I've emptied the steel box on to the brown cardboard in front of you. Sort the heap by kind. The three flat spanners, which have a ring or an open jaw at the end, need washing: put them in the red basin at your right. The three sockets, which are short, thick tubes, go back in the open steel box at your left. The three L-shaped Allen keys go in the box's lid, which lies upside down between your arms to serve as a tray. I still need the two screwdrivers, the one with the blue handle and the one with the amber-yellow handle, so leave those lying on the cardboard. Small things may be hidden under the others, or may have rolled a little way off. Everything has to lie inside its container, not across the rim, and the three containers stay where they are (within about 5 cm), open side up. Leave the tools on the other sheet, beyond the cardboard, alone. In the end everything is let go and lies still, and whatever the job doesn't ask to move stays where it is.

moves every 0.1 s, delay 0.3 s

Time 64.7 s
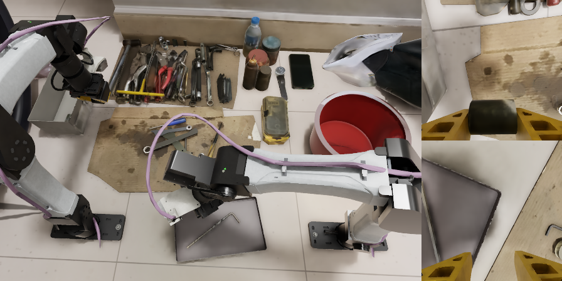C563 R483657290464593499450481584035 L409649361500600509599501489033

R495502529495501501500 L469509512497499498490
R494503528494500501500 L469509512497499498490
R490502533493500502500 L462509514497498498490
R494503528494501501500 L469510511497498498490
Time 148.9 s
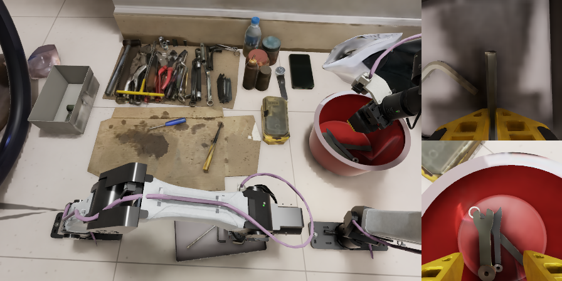C563 R593642339473590533578500562049 L518681272502600500600498491006

hold
hold
hold
L499500500500500500514
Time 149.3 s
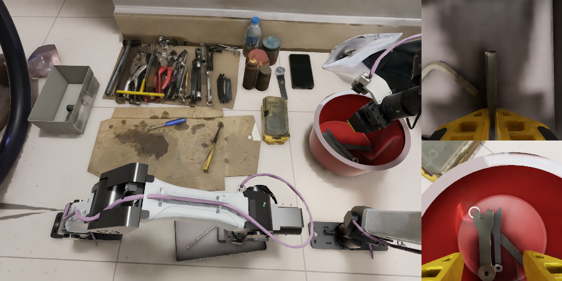C563 R593642339473590533578500562049 L518681272502600500600498491006

L499500500500500500514
L500499500500500500511
hold
L501498500
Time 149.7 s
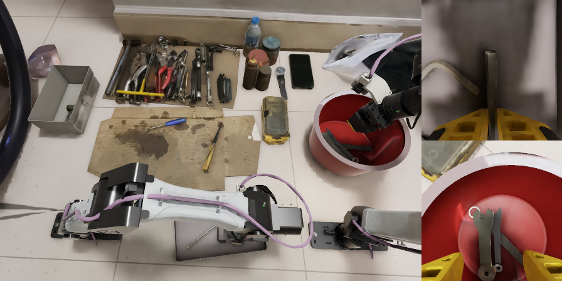C563 R593642339473590533578500562049 L517681272501600499600499491018

L502498500
L502484500
L502470500
L503451500
L503438500
L499451500
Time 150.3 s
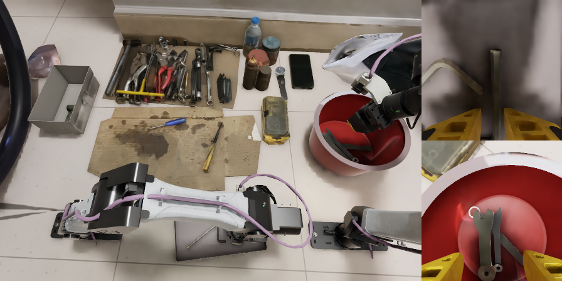C563 R593642339473590533578500562049 L517679272499600499600501491018

L494469500
L491486500
L494489500
L499489500
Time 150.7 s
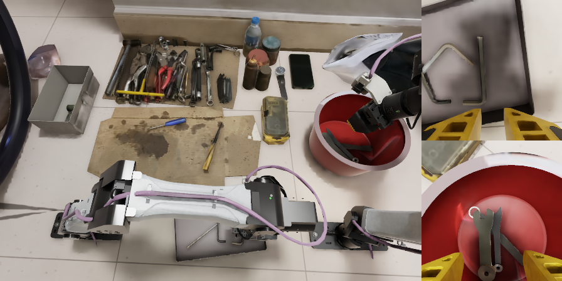C563 R593642339473590533578500562049 L519667272501600499600499491018

L501489500
L501489500
L502489500500500497500
L502490500500500497500
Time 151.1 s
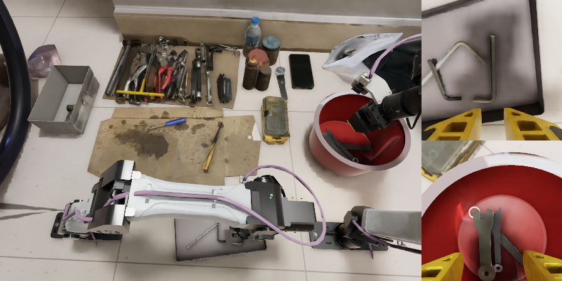C563 R593642339473590533578500562049 L517667272498600499600502491018

L502493500
L502497500
hold
hold
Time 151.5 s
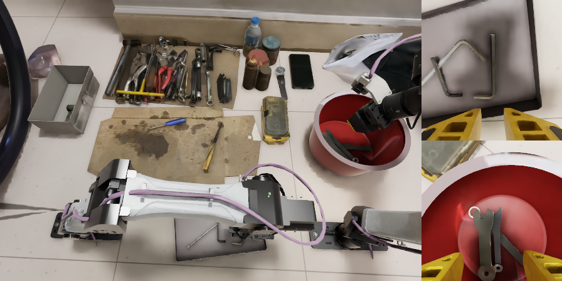C563 R593642339473590533578500562049 L517664272500600499600500491018

hold
hold
hold
hold
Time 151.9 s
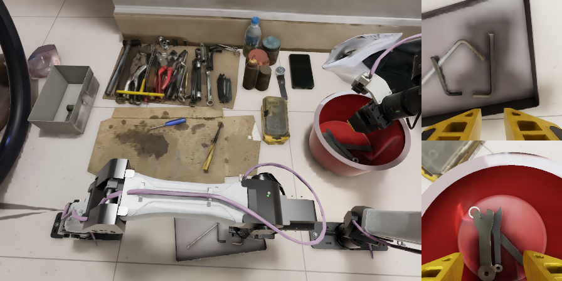C563 R593642339473590533578500562049 L518664272501600499600499491018

hold
hold
hold
hold
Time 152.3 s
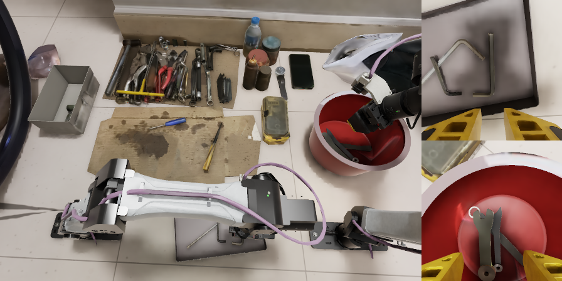C563 R593642339473590533578500562049 L518664272501600499600499491018

hold
hold
hold
hold
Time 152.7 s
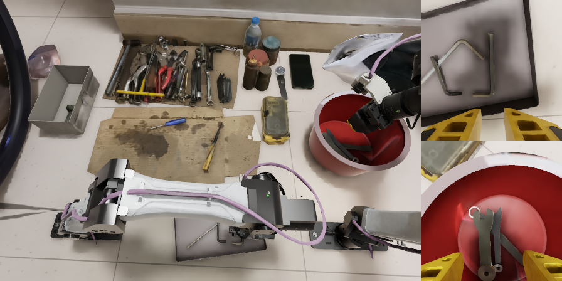C563 R593642339473590533578500562049 L518664272501600499600499491018

done
